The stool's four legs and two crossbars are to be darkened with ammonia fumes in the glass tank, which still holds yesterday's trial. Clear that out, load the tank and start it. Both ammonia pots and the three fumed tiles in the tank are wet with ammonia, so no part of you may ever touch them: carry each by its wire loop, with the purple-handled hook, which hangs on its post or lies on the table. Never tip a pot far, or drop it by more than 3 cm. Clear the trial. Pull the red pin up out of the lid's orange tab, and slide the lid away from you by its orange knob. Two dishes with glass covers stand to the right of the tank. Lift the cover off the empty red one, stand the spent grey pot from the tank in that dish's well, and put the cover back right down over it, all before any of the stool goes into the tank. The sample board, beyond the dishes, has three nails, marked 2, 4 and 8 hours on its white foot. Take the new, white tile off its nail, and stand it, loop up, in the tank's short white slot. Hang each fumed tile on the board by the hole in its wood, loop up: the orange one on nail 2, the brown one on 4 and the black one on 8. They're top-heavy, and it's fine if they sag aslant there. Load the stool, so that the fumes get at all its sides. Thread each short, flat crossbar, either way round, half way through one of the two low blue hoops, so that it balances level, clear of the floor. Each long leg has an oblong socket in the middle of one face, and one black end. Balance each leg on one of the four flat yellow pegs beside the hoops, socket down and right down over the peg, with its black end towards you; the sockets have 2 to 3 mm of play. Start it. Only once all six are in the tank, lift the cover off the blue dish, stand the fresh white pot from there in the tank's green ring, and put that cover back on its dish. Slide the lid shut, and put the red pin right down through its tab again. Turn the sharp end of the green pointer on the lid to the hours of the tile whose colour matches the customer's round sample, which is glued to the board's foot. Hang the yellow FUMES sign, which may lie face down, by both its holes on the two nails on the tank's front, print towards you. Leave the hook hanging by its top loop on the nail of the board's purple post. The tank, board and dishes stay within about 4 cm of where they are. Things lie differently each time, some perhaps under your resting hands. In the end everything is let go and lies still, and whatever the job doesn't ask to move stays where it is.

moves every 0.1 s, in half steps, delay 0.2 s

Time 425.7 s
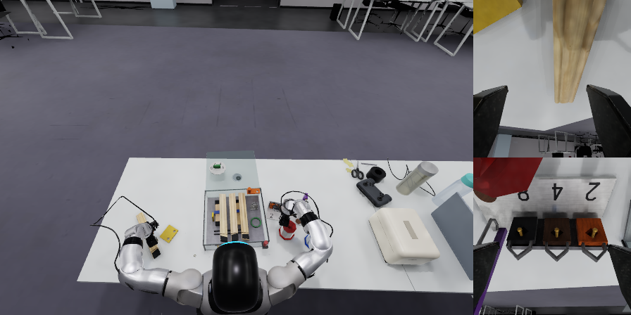C549 R562737364509594532403501526079e575685310 L405747345478589540416503446060e425684290

L479510482495496503500
L482510482493496505500
L487510484495498503500
L487508484495498503500
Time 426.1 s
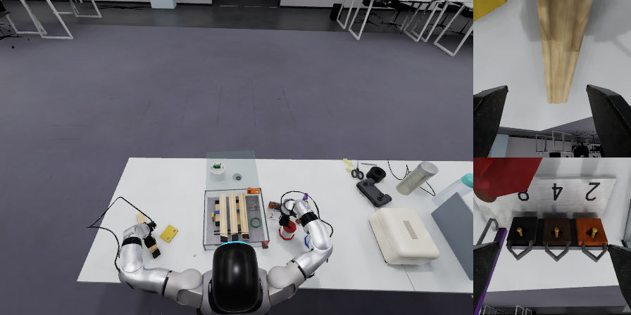C549 R562737364509594532403501526079e575685310 L403748345477589539417503445060e425685290

L487508484495498503500
L490508487
L492506491
L494502495
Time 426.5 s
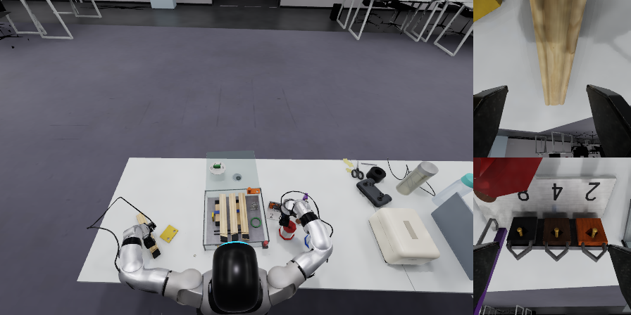C549 R562737364509594532403501526079e575685310 L402749344476589538417501444060e425685290

L497500497
hold
hold
hold
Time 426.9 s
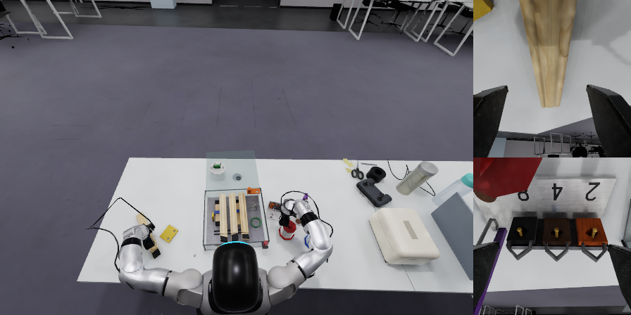C549 R562737364509594532403501526079e575685310 L401749343475590537417500444060e425685290

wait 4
L495518506
L490532512500498500500
L485526511
L482520508
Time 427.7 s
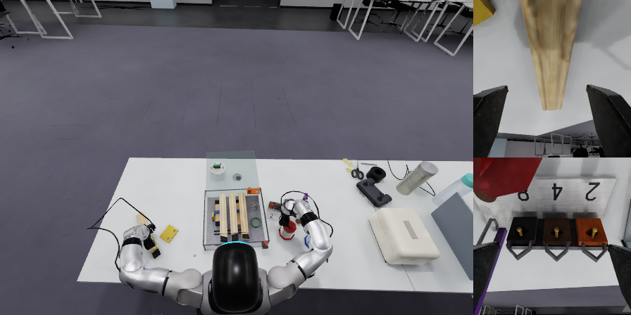C549 R562737364509594532403501526079e575685310 L402751343476590536417501444060e425686291

L485520508
L487522510
L486516507502498501500
L487510502
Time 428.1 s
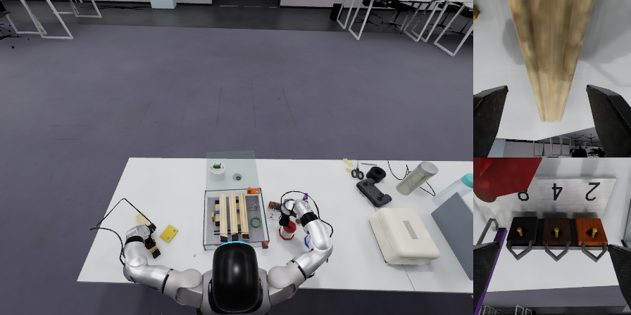C549 R562737364509594532403501526079e575685310 L400756345476590536417501444060e426689294

L490510502
L492512506
L492508503
L490508502
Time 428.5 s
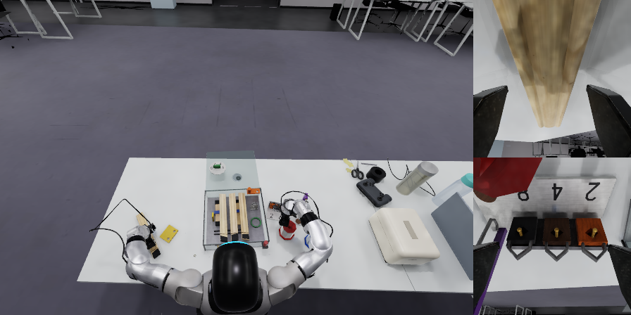C549 R562737364509594532403501526079e575685310 L399758346476590537418501443060e427691296

L492510501
L492508501
L493502502
L493500499
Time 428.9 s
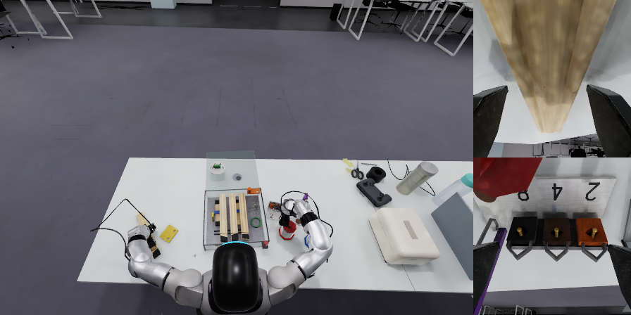C549 R562737364509594532403501526079e575685310 L399760347476590537418501443060e427693298

L496500499
hold
hold
hold
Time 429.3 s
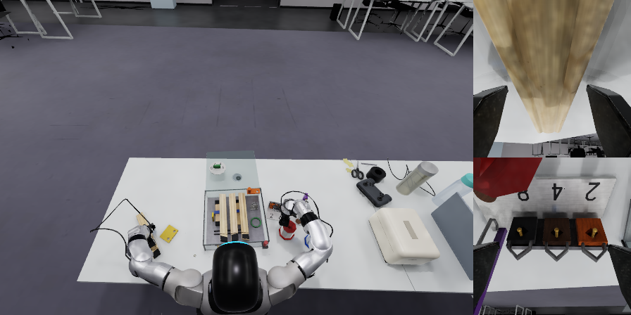C549 R562737364509594532403501526079e575685310 L398760347476590537418501443060e428693298

L500500500499500502460
L500498500502500501460
L502498501502500501460
L502500504502500501467
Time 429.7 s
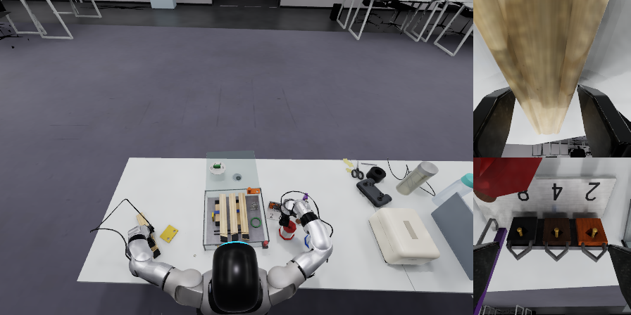C549 R562737364509594532403501526079e575685310 L398761347475590536418500443040e428693298

L499500502500498500467
L497500500500498500467
hold
hold
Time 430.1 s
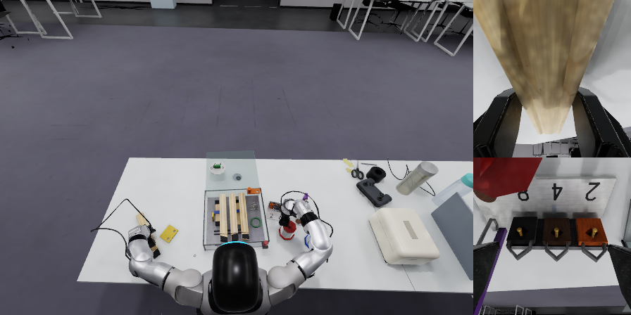C549 R562737364509594532403501526079e575685310 L398761347475590537418500443034e428693298

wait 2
R474498488500486500500 L502480501
R444496476500470500500 L502460501
R424492469500460500500 L504446501
R421490469502458501500 L506448500
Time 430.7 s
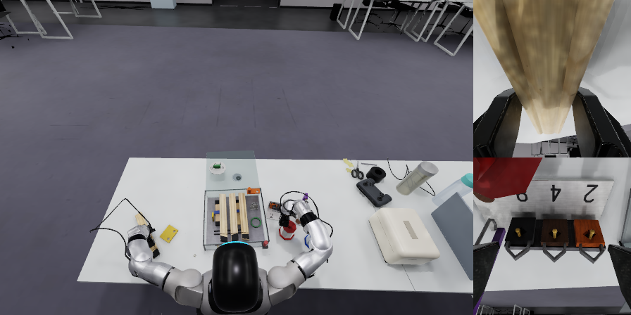C549 R560737363508594533402501521079e575685310 L397758347474589536418500442034e428692298

R430490471502462501500 L529450506498510499490
R436492474500466500500 L552450516498518499490
R444492479500470500500 L563454519498522499490
R447494479500472500500 L573464523500520497490
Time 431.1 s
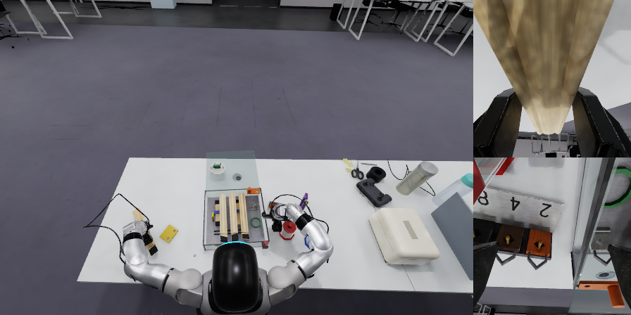C549 R547736358500594534400501497079e575684310 L399748348474589537417499444034e427687295

R447494476499472502500 L577472524500518497490
R446494475499472502500 L584474527500516497490
R446492475499472502500 L587476527501516498490
R446494475502472501500 L589478526501514498490
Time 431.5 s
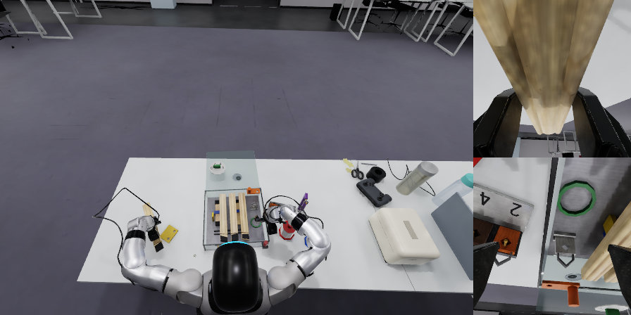C549 R538735354494594533402501480079e574684312 L410742351478590539412499453034e427683294

R447494476502472501500 L589478528503514497490
R446494477500472500500 L589478528503514497490
R447492479500472500500 L590480527503514497490
R450494476499472502500 L589480526503514497490
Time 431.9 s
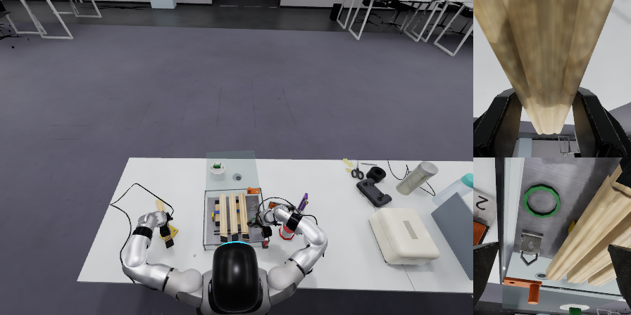C549 R528734350488594532407501463079e571684314 L423739355481590540409499459034e427683296

R451496474499472502500 L590480524503514497490
R447494476500472500500 L588480523504514498490
R447494476500472500500 L590482521504514498490
R450494476499474502500 L590484521503514497490
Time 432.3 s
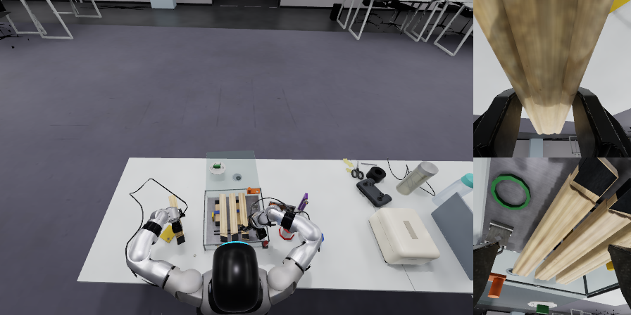C549 R519733347483594530415501448079e567684318 L437737358484590541406499466034e429683300

R451496474497472500500 L591484520503514497490
R450496476498472499500e466510521 L587482519503512497490e523514535
R450496476498474499500e465510520 L588484517504514498490e525514535
R450494478499474502500 L591486517505514497490
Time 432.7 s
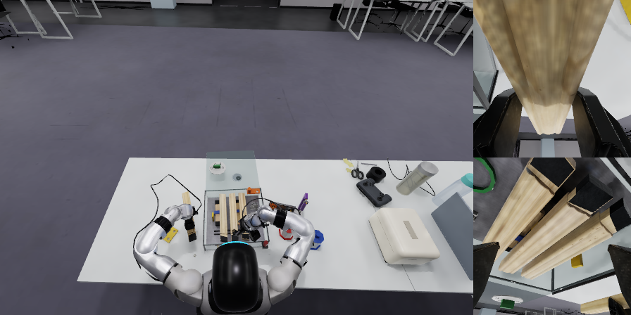C549 R510732343478594526426501433079e562684322 L452736361487590541404499473034e433684306

R453492478499474502500 L586488516504516498490
R471494488502484501500 L578496514504518498490
R488496495500494500500 L566504512504518498490
L551506512504514498490
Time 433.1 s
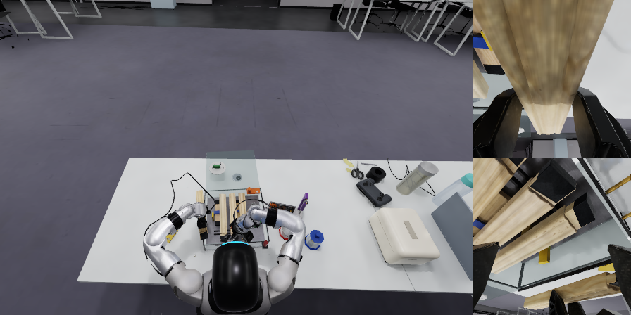C549 R501731338474594521438500422079e555685325 L467736363491590542402499482034e438686313

L541506511506514500490
L533504510506512500490
L523500507506508500490
L513504506
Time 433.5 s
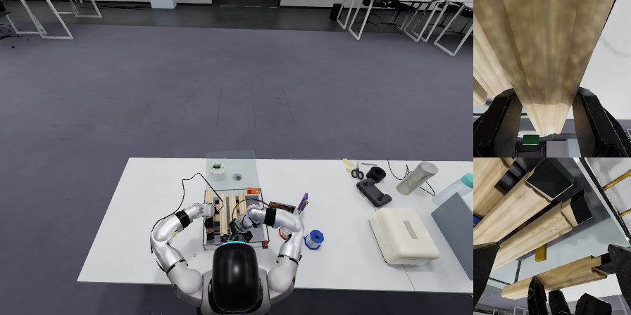C549 R500731339474594521438501421079e554685325 L475739364495590543401500490034e442688316

L509508505
L510512503
L509510505
L509510505
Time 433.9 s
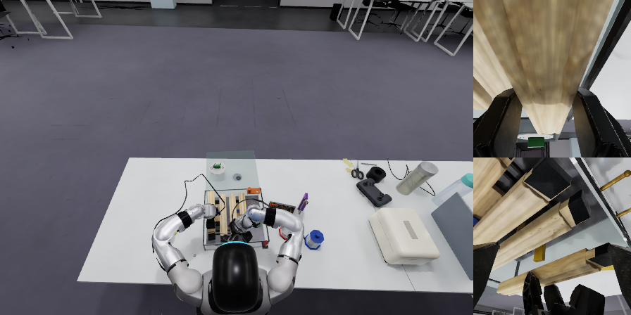C549 R500731338473594521439500421079e554685325 L476741364496590543400500491034e443689317

L509508505
L507504504
L509498505
L510494503
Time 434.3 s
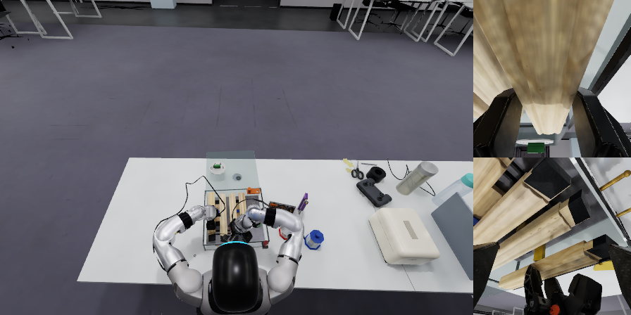C549 R500731338473594521439500421079e554685325 L476744364496590543400500491034e443691317

L510494503
L509494502
L509494502
L507494504
L506494502
L506496502
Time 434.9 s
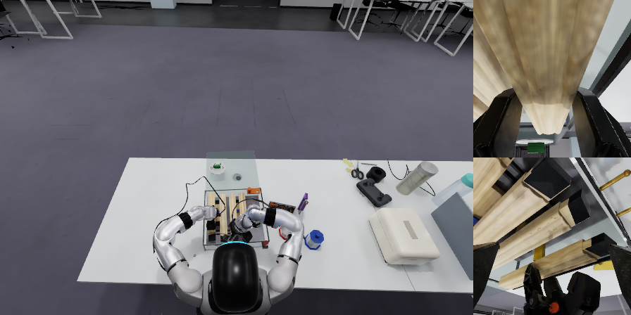C549 R500731338473594521439500421079e554685325 L476744365496590544400500491034e443691317

L504496501
hold
hold
hold
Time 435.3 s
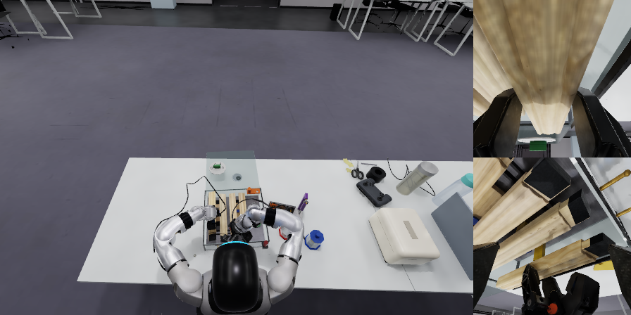C549 R500731338473594521439500421079e554685325 L477743365497589545400500492034e444691317

L500500500
L500502500500502500490
hold
L499504502500504500490
L499504502
L497504500
L494506500
L494506500
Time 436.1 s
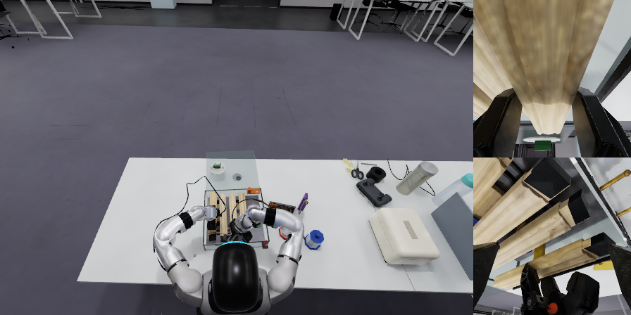C549 R500731338473594521439500421079e554685325 L478743365499589545400501495034e444691317

L494510500
L496512499
L496514499
L498516499
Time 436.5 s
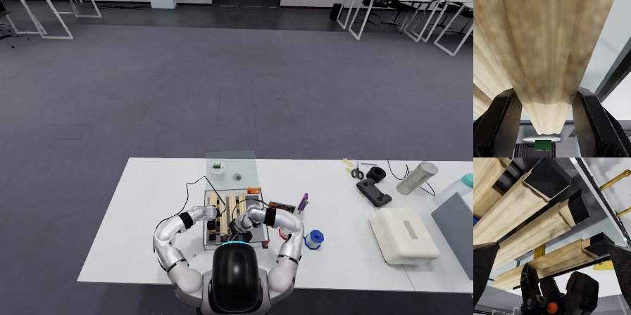C549 R500731338473594521439500421079e554685325 L478744365498589545400501495034e444691317

L498520499
L496522499
L497520497
L500500500500500500490
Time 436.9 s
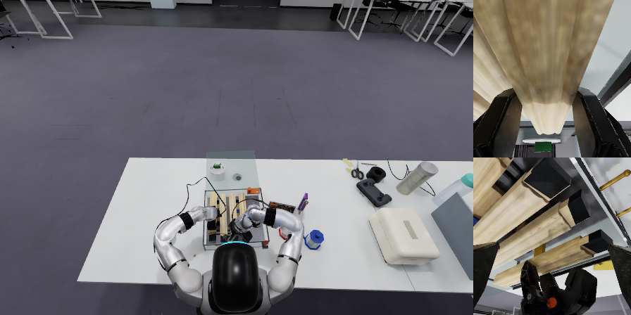C549 R500731338473594521439500421079e554685325 L478745366499589546400501495034e444692318

L500500500
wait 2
L500500497
L497498495
L497496495497498500490
L497494492
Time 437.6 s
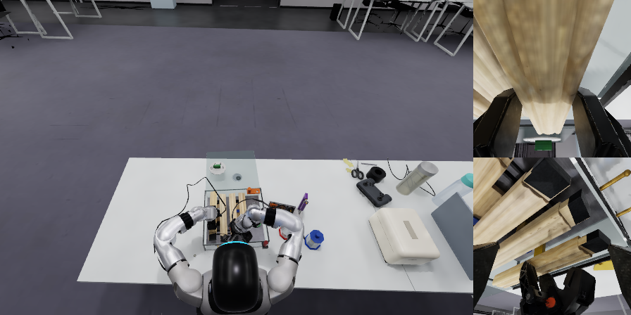C549 R500731338473594521439500421079e554685325 L478745366499588547400501495034e444692318

L501494493
L503496497
hold
hold
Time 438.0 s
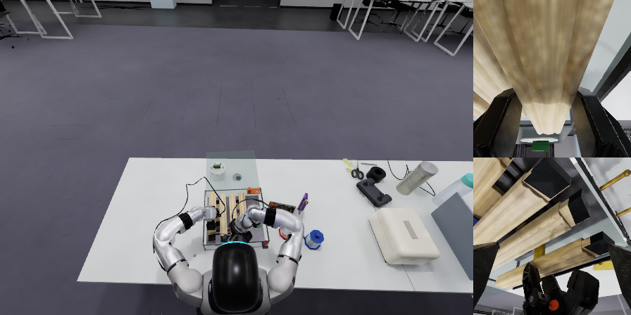C549 R500731338473594521439500421079e554685325 L477744365498589546400500494034e443691317

hold
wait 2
L500500500498500499490
hold
L500502500
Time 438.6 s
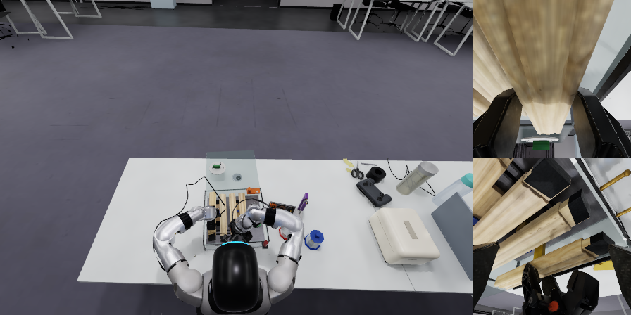C549 R500731338473594521439500421079e554685325 L477744365498589545400501494034e443691317

hold
L500504500
L500506500
L500510500
L497512500
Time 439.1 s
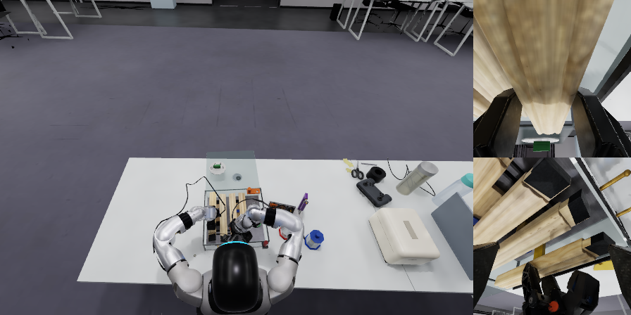C549 R500731338473594521439500421079e554685325 L478744365498589545400501495034e443691317

L496514499
L494520500
L496522499
L500500500500500500490
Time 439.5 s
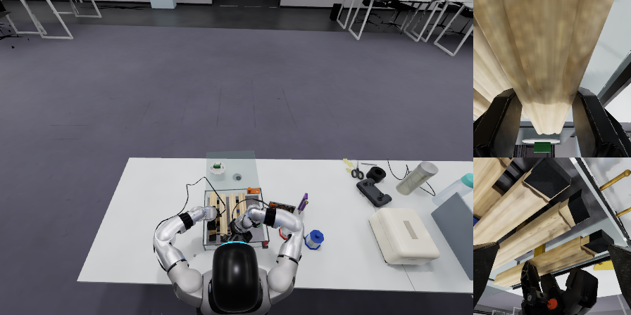C549 R500731338473594521439500421079e554685325 L478745365499589545400502495034e444691317

L500500500
hold
hold
hold
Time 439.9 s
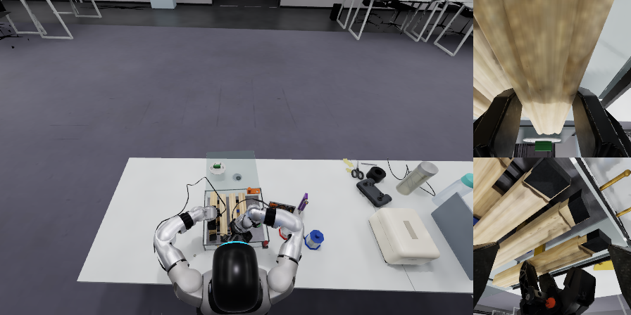C549 R500731338473594521439500421079e554685325 L478745366499589546400502495034e444692318

hold
L497498497
L497496495
L495494493
L497492495
L498494496
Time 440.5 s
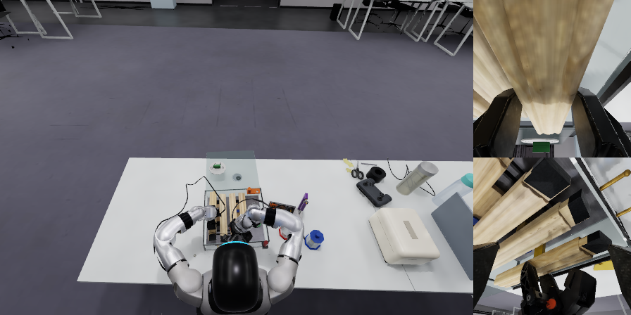C549 R500731338473594521439500421079e554685325 L478745366499589545400502494034e444691317

L501496498
hold
hold
hold
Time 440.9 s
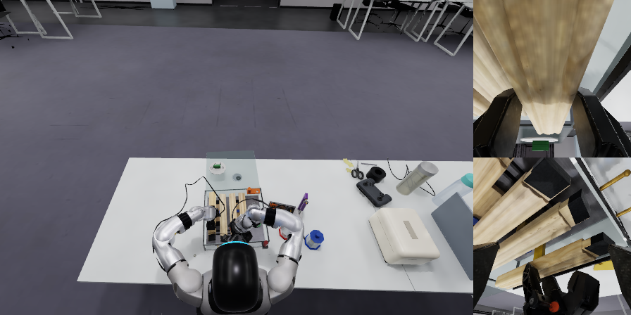C549 R500731338473594521439500421079e554685325 L477744365499589545400502494034e443691317

hold
L500498500500500503490
L498500499
hold
L498502496
L497504497
L497506497
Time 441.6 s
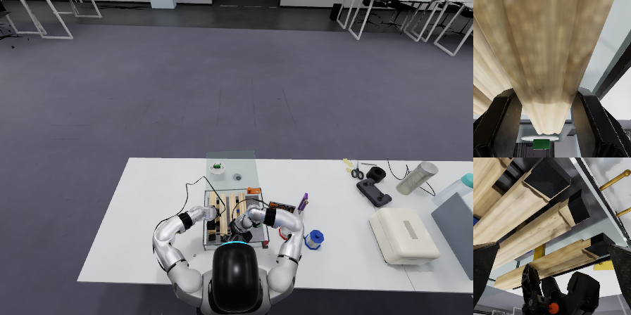C549 R500731338473594521439500421079e554685325 L477743365498589546400501494034e443691317

L497506497
L497508497
L497512497
L497514497
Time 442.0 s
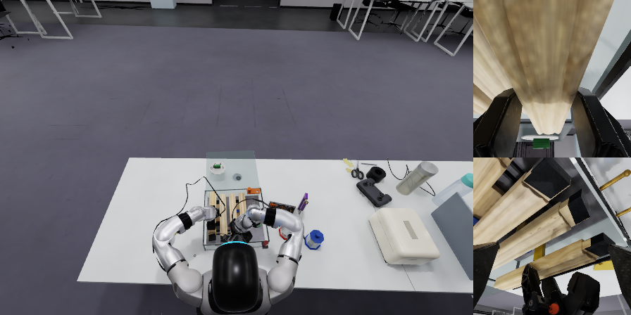C549 R500731338473594521439500421079e554685325 L477743365499589546400501494034e443691317

L497514497
L497514500
L497518500
L497522500
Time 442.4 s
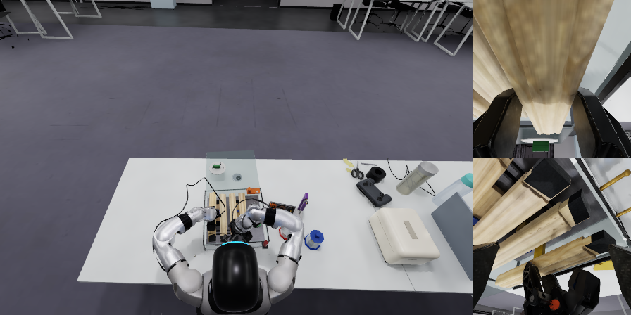C549 R500731338473594521439500421079e554685325 L478744365498589545400501494034e443691317

L497520497
L497518500
L497520500
L497518500
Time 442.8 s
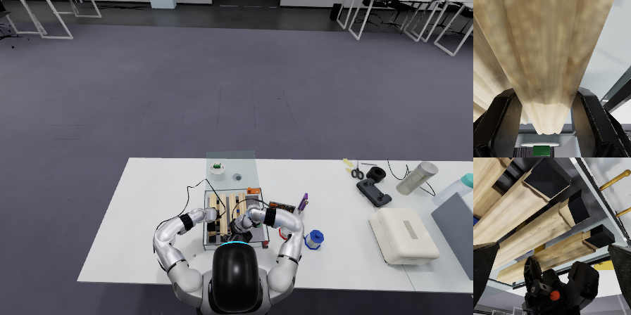C549 R500731338473594521439500421079e554685325 L478747365498589545400501494034e443693317

L497518500
L497518500
L497518500
L498512499
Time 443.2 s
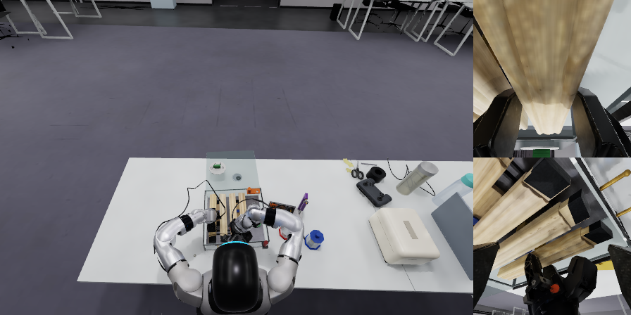C549 R500731338473594521439500421079e554685325 L478749365499589545400501494034e443694317

L498508499
L497508497
L497508497
L497508497
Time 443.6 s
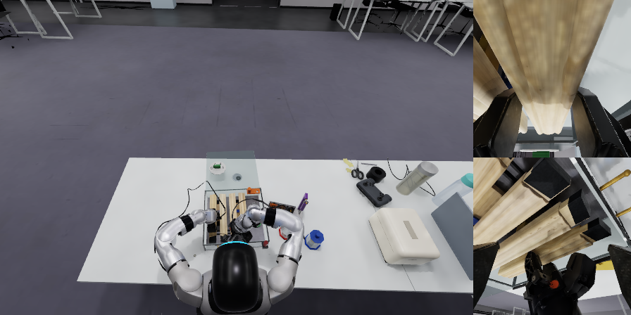C549 R500731338473594521439500421079e554685325 L478750365498589546400501494034e444694317

L497506497
L500500500500500500490
hold
hold
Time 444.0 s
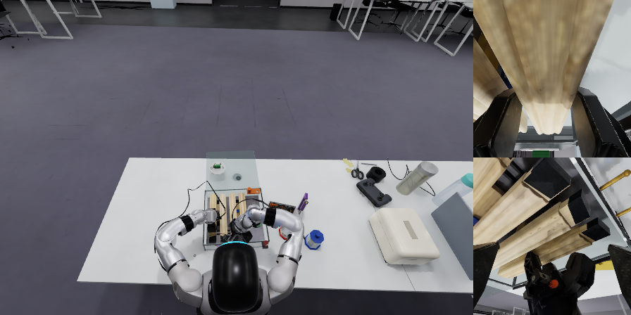C549 R500731338473594521439500421079e554685325 L478750365498589546400501494034e444694317

hold
L500500500500500500514
L500500500500500500507
L499500502500500500505
L494500500
L494500500
L494500500
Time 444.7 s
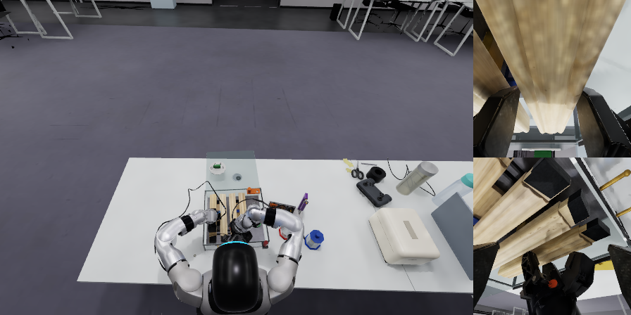C549 R500731338473594521439500421079e554685325 L478750365499589546400502495040e444694317

L496500499
L496500502
L497494497
L495486493
L497480492
L495476490
L498476493
L501474493
L502466488
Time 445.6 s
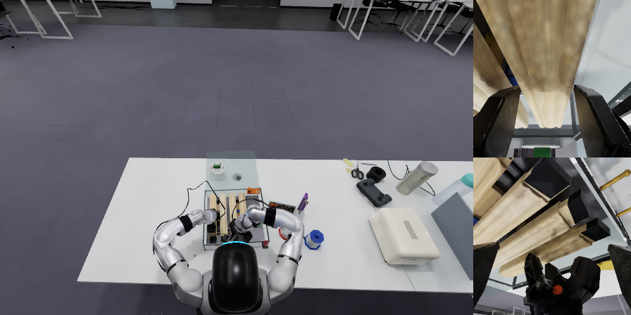C549 R500731338473594521439500421079e554685325 L477748364499589546400501495040e442693316

L505456485
L509452484
L513452482
L513466488
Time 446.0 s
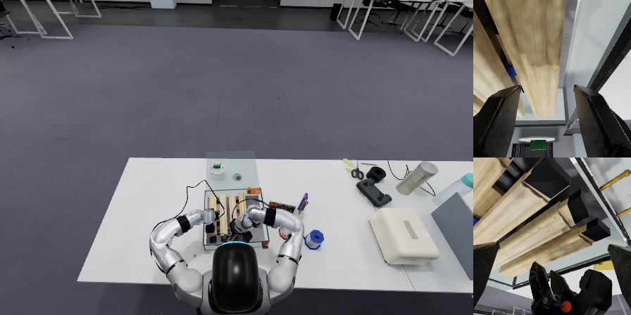C549 R500731338473594521439500421079e554685325 L476743361497589546400500494040e441691315

L512480495
L513490500
L512490502
L512490502
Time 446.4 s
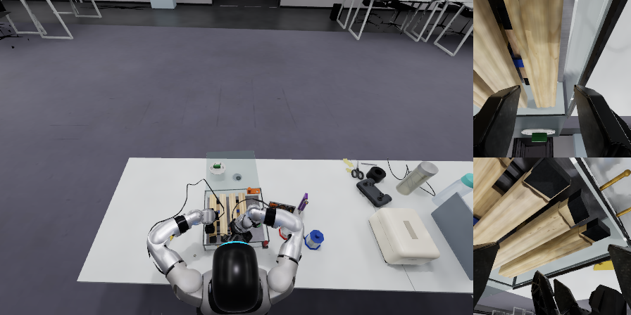C549 R500731338473594521439500421079e554685325 L476739359497589546400500494040e440689314

L512490502
L507494501
L504496501
hold
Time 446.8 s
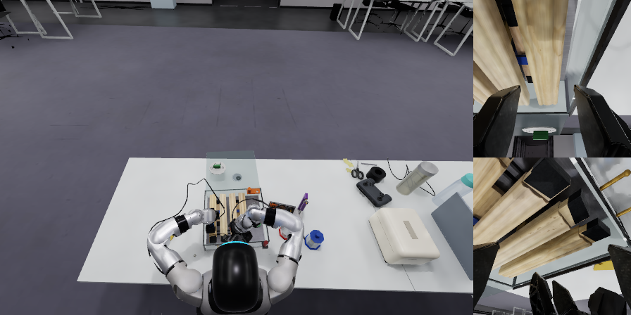C549 R500731338473594521439500421079e554685325 L477738359498589546400501494040e440688314

hold
hold
hold
R498496499495510512471 L500498503493490489472
R497490497490520523471 L502494507487480478472
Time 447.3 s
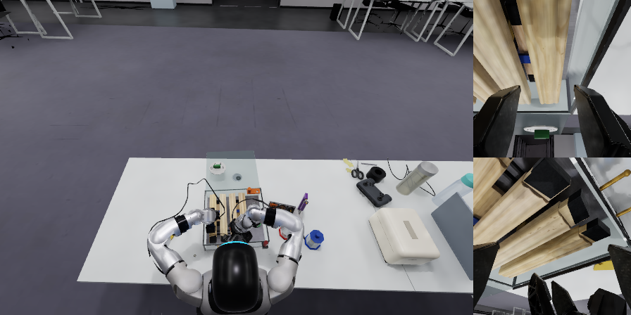C549 R500731338473594521439500421079e555685325 L478737360498589546400501494040e440688315

R494486498486526532483 L501492508482474472485
R490482494484526537500 L502490510480472467500
R491478498486528535500 L503490508480472467500
R493472499486528535500 L502490510480472467500
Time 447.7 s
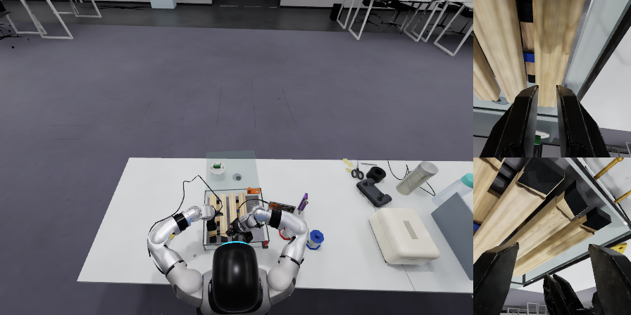C549 R500730338464591519430487430050e559687323 L478736360504592540402512483013e440688315

R493470502486528535500 L503492508480472467500
R496470502486528535500 L503494505480474467500
R496468505486528535500 L503494505480474467500
R498466506486528535500 L505492507480472467500
